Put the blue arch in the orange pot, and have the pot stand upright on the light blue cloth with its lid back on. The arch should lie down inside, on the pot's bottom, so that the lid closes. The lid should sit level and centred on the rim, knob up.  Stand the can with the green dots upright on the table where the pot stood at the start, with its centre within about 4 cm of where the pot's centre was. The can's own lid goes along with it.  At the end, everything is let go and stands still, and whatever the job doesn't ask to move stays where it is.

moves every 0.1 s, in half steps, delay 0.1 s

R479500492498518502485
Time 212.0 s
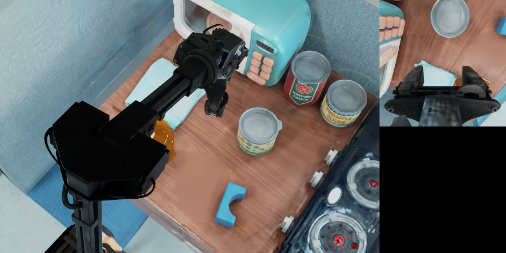C566 R514696352500600510478509403056

R452498488496534502485
R435498482494540503491
R424494485496540500500
R421496483496542500500
R421498481496542500500
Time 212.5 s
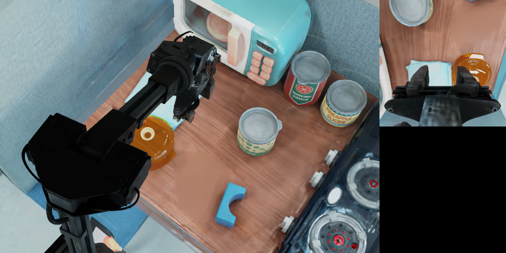C566 R502696347499600504440503420042

R423506481496542498500
R423514481496540498500
R440530483496526498500
R456542487496514498500
R477538493
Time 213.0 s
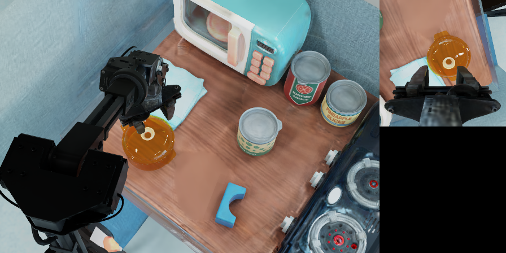C566 R486701342501600501412501453042

R487530495498494500500
R492516499498494500500
R494508499498494500500
R492502501500492500500
R492504501500492500500
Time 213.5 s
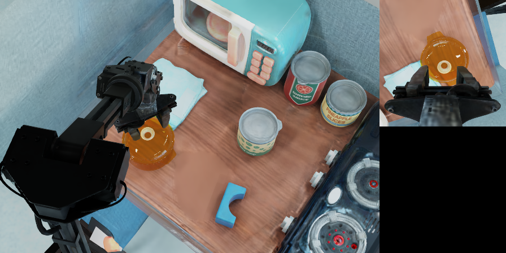C566 R485705342501600500412500453042

R492502503
R494502501500494500500
R496502498
R496502498
hold
hold
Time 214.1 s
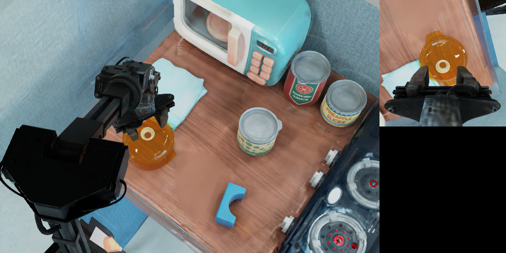C566 R484705342501600500413500452042

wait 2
R500514500
R500526500
R498532500
R498532500
R498524500
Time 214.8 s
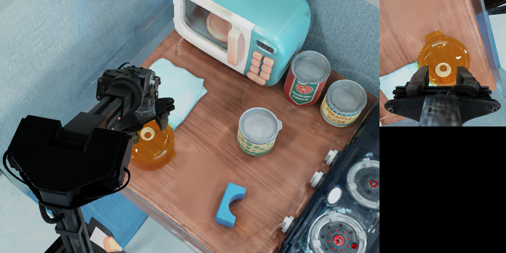C566 R484710342501600500413501451042

R498516498
R498506500500500502468
R498500500500500502468
R500500500502500500481
R500500502502502500488
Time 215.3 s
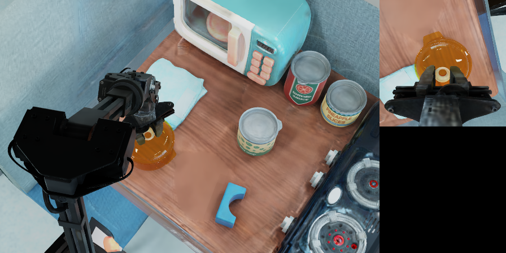C566 R484712342501600499413500450023

R500500500500500500488
R500500502500502500488
R504470500500504500490
R508440501502506500490
R528436499502520500490
R546444500504534500490
R554464498504540500490
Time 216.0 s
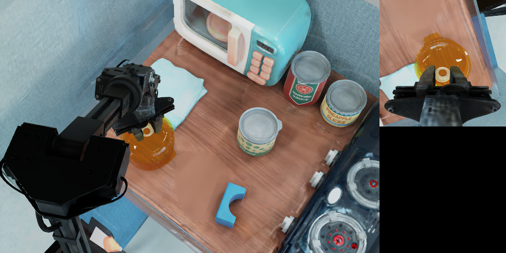C566 R486704341500600498409500458023

R560476495502542500490
R557486491500542500490
R558492493502542500490
R557500491500542500490
R559504491500542500490
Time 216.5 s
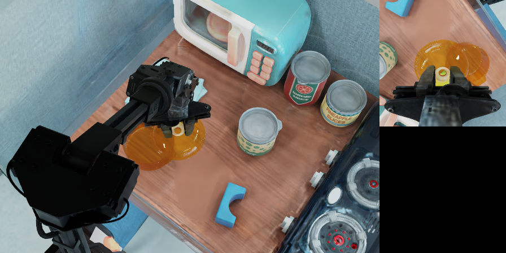C566 R499701339501600500400501491023

R557524489500540500490
R555542489500538500490
R537550493500526500490
R518548496498512502490
R508540499500506502490
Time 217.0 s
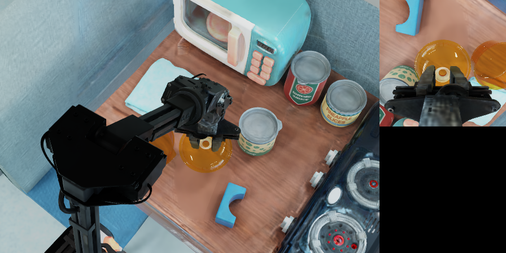C566 R508711338500600499401500514023

R506532497
R506526497
R504522498
R502518496
R503514496
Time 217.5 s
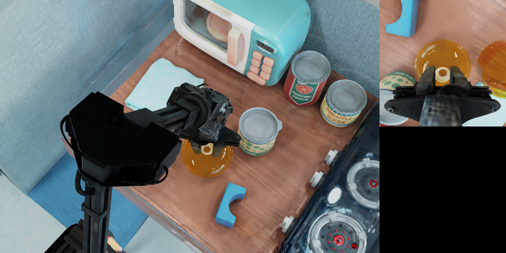C566 R509717338500600500401500515023

R504514498
R504510500
R502510498
R502510500500500500490
R500508500
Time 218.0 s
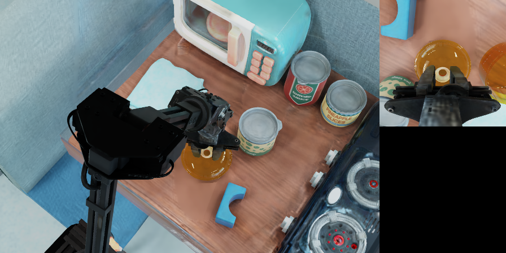C566 R509720338500600500401500516023

hold
hold
hold
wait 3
R502500500500500500514
R502498502500500500514
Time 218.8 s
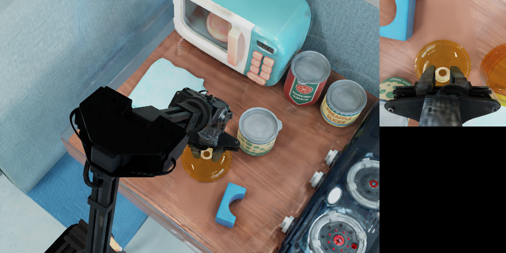C566 R509721338500600500401500516025

R502498500500500500509
hold
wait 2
R502472498
R503442496
R517430470500508498500
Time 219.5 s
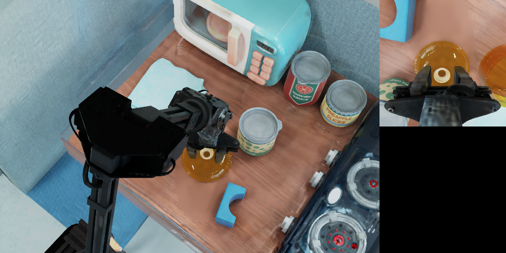C566 R508719337499600498401499516034

R528430446502514496500
R535460419502522498509
R537488405502526498509
R527518422500520500505
R520532447500514500500
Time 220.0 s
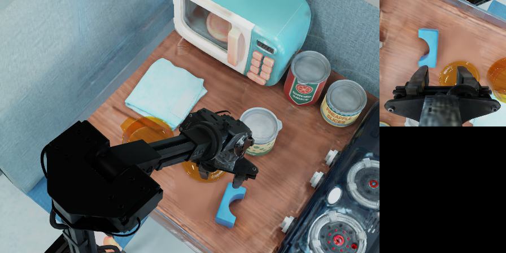C566 R515710321500600499404500529042

R507532475500508500500
R499530488
R498518496
R498508496
hold
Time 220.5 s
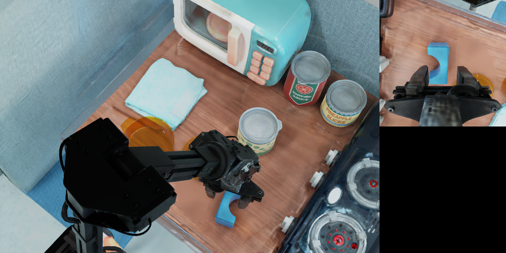C566 R517715317500600500406501533042

hold
R500514496498502500500
R501524494498506500500
R497530494
R498528498500500502500
R496520500
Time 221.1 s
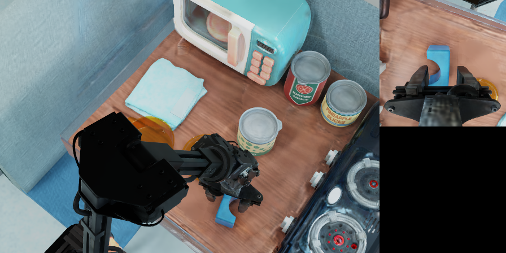C566 R517720317500600500406500535042

R498514500
R498506500498500500466
R498502498498500500466
R498500500500498500478
R498500500500500500491
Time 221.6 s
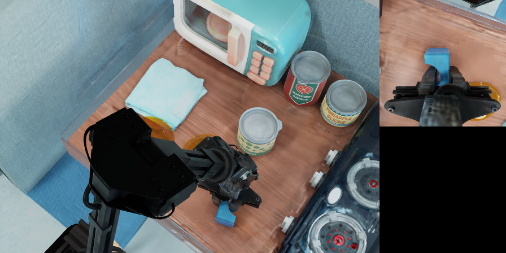C566 R516722316500600499406500535018

R500500500500500500491
R500500500500500500491
R500470500
R500442502
R491416511500492498490
R486404522501484494490
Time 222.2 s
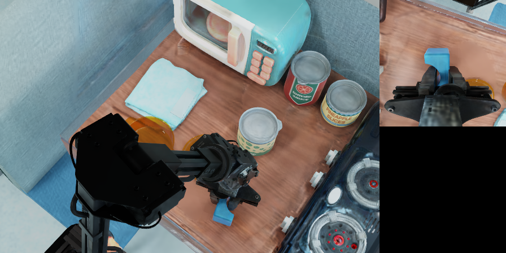C566 R515716316498600498406498535018

R457426543503470496490
R429450565503454496490
R410476569500446498490
R402488574500442500490
R404498570500444500490
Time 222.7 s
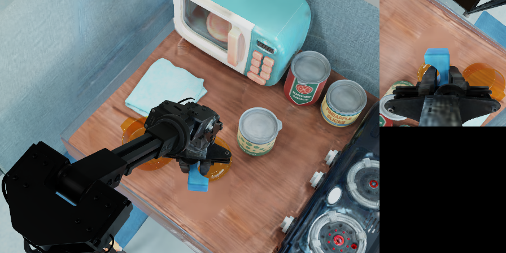C566 R499703329500600499400500500018

R407504568500446500490
R426520551500456500490
R440534539500464500490
R468534522500480500490
R487528512500490500490
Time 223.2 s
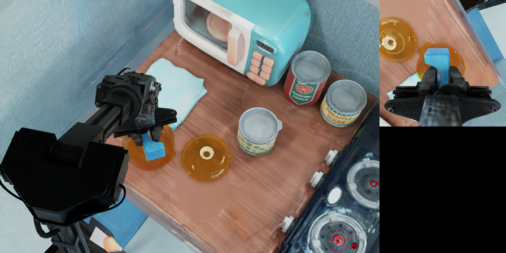C566 R483709339500600498405499469018

R498516504
R498504504
R498498504
R498498504
R498498504
R498498504
R500498504
hold
